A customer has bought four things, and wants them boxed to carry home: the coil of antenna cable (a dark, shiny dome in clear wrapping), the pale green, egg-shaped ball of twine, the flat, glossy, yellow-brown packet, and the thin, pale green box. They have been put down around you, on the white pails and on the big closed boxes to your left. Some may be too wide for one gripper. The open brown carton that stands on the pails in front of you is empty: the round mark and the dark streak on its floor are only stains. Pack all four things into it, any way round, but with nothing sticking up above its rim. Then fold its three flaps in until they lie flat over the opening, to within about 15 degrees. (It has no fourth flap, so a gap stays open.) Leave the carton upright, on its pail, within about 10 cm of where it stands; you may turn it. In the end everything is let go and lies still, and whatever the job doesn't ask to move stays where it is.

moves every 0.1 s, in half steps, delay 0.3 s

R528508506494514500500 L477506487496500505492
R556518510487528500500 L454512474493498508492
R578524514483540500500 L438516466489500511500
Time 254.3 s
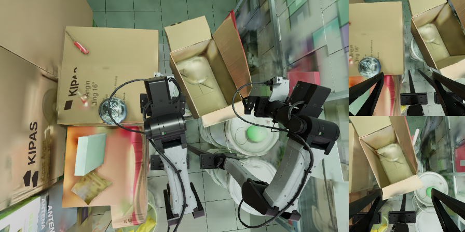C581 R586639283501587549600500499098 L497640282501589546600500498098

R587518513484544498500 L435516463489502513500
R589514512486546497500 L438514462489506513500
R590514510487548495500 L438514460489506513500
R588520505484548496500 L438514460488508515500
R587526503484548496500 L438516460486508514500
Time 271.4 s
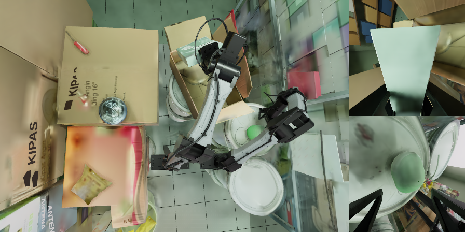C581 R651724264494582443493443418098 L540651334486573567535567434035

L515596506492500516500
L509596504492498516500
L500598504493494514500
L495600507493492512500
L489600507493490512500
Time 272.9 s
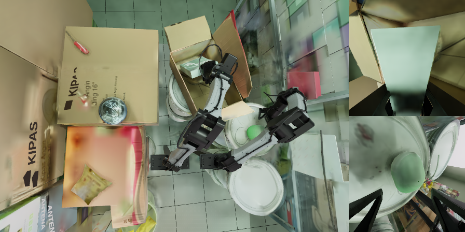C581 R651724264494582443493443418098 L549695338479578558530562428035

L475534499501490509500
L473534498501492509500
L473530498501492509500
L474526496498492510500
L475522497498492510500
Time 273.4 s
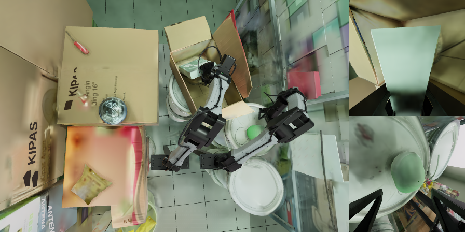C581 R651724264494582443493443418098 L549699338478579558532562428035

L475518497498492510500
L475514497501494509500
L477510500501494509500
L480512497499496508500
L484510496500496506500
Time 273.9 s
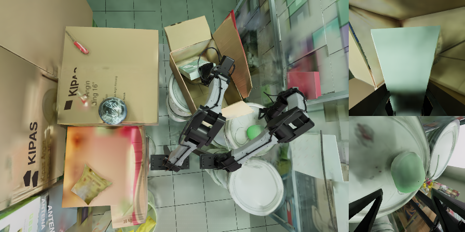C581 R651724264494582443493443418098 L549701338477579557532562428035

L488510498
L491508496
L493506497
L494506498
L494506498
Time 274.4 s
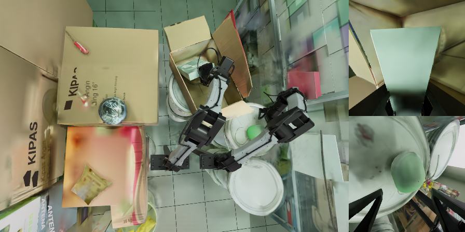C581 R651724264494582443493443418098 L547701338473577557531563429035

L494506498
L496506499
L498504499
hold
hold
L508512478498500499540
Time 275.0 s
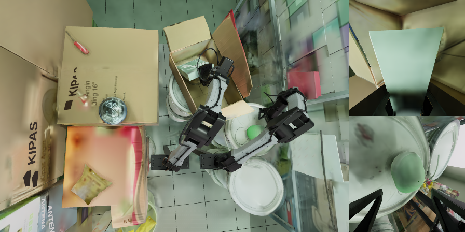C581 R651724264494582443493443418098 L547702338473577557531563429035

L518522458498500499540
L528544455499502497530
L535548468505502493511
L537550475507502492505
L532552482503502493500
L527556485
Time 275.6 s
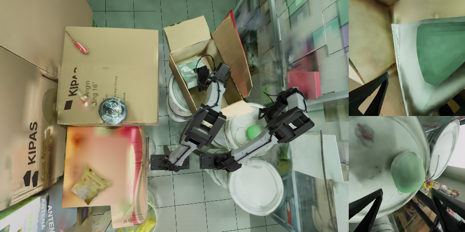C581 R651724264494582443493443418098 L545711332469578555530563428084

L520566497
L515574506
L525550484
L533520457
L536452460502504494500
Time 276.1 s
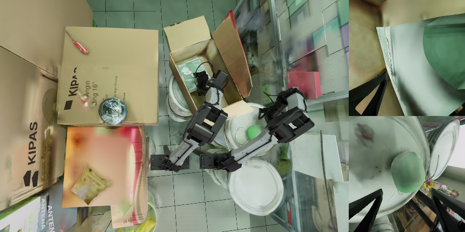C581 R651724264494582443493443418098 L547723331471577557531564430084

L540412457498504493500
L516372474507500488500
L494334500523492479500
L471326510529486474500
L451342511524482475500
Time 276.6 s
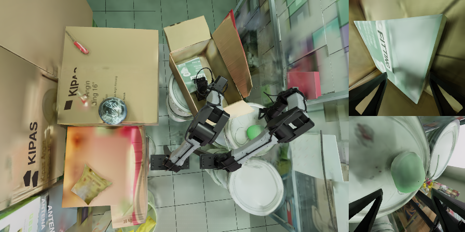C581 R651724264494582443493443418098 L546721323466578552528561426084

L437364513519478473500
L433374513516476470500
L429378514514474463500
L427374518518472458500
L464400516519484462500
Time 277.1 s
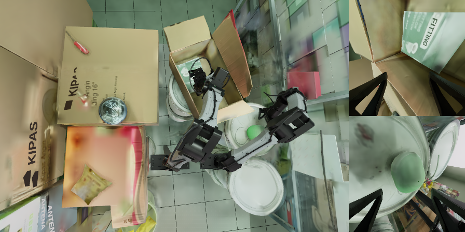C581 R651724264494582443493443418098 L532694324464574557545567440084

L505430515515496471500
L533456510510506478500
L538466508507508481500
L536466507508508484500
L535464509508508484500
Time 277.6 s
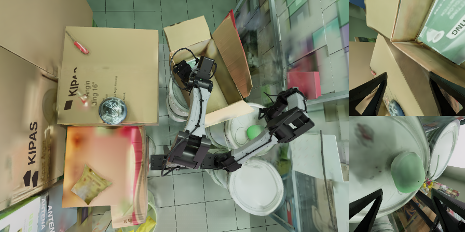C581 R651724264494582443493443418098 L517682326464576554561563452084

L529466507509508488500
L524472505507506492500
L515484501504504495500
L506494500
hold
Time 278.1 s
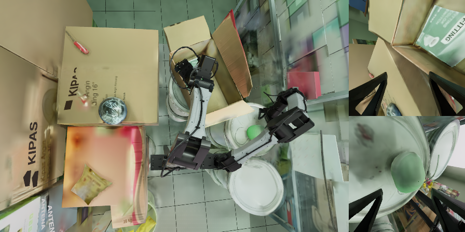C581 R651724264494582443493443418098 L521679327470576558564561452084

hold
hold
L473492488500490496500
L447482476500480489500
L430472470502474484500
L415478466503468482500
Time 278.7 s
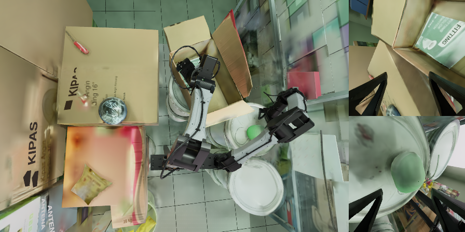C581 R651724264494582443493443418098 L522678326472577558564560452084

L415492459499466480500
L421508455494468481500
L422518452493468480500
L421522449493468480500
L422524447493466478500
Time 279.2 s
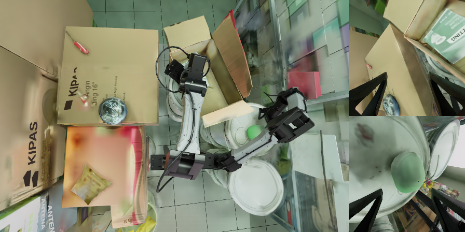C581 R651724264494582443493443418098 L509670321470578555577554466084

L422524445493466478500
L425524444493466478500
L426526442493466478500
L427526443493466478500
L430526442493466478500
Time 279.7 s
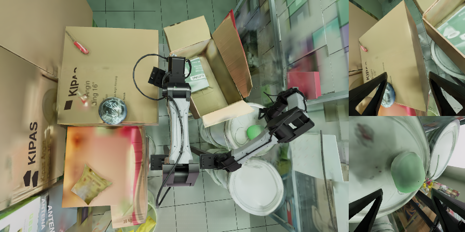C581 R651724264494582443493443418098 L491668311468582547590542487084

L430528442496466477500
L433528441496466477500
L433528439496466477500
L435528439496466477500
L435526439498466478500
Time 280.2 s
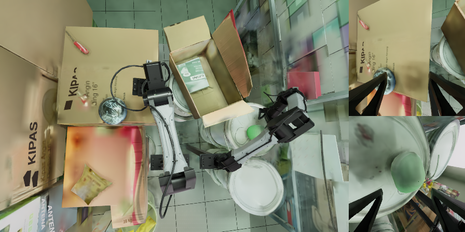C581 R651724264494582443493443418098 L475667301468586540595531510084

L438526438498466476500
L440524439500466477500
L439522441500466477500
L441520441502466477500
L445516447503468480500
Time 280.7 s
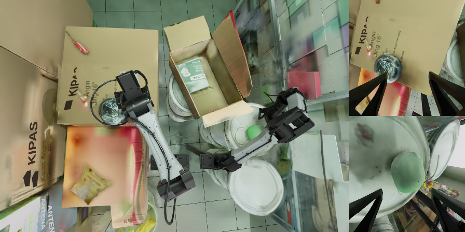C581 R651724264494582443493443418098 L460669289470590533592518534084

L460512466504476484500
L467512473503480486500
L469514475502484488500
L467516475500484487500
L472518479500486489500
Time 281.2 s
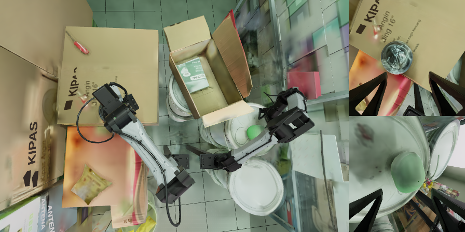C581 R651724264494582443493443418098 L450669279473592529585508552084

L476520485500488489500
L483522489497492490500
L483524489497492490500
L483522489497492490500
L480524486497492490500
